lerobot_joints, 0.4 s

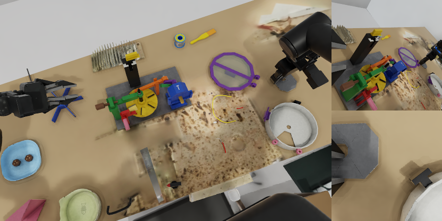R joints -72 -50 103 -40 108 -56 -29, 412 -558 12, 0 0 -100, -9 100 0, 31. L joints -50 39 -41 -56 11 -40 -73, 541 182 230, 13 -84 -52, -78 24 -58, 25. Camera 167 39 822, 33 -14 -93, -38 -92 0
{"right_j1.pos": -72.3, "right_j2.pos": -50.0, "right_j3.pos": 102.7, "right_j4.pos": -39.9, "right_j5.pos": 108.2, "right_j6.pos": -56.4, "right_j7.pos": -28.8, "right_grip.pos": 29, "left_j1.pos": -50.1, "left_j2.pos": 39.1, "left_j3.pos": -40.9, "left_j4.pos": -56.0, "left_j5.pos": 10.7, "left_j6.pos": -39.7, "left_j7.pos": -72.8, "left_grip.pos": 23}

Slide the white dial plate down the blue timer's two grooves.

{"right_j1.pos": -73.4, "right_j2.pos": -50.9, "right_j3.pos": 102.8, "right_j4.pos": -41.9, "right_j5.pos": 108.2, "right_j6.pos": -57.9, "right_j7.pos": -28.1, "right_grip.pos": 0, "left_j1.pos": -50.1, "left_j2.pos": 39.1, "left_j3.pos": -40.9, "left_j4.pos": -56.0, "left_j5.pos": 10.7, "left_j6.pos": -39.7, "left_j7.pos": -72.8, "left_grip.pos": 24}
